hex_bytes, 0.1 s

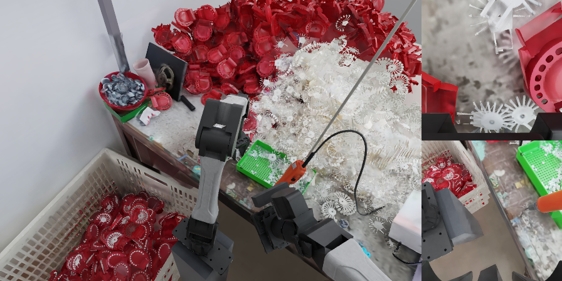R 166 745 265, -25 83 49, 89 0 46, 55. L 105 849 608, -3 100 4, 84 1 55, 33. Camera 1302, 0 78 63, 100 0 0

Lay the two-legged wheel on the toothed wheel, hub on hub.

80080080080080080041F800800800800800800E27
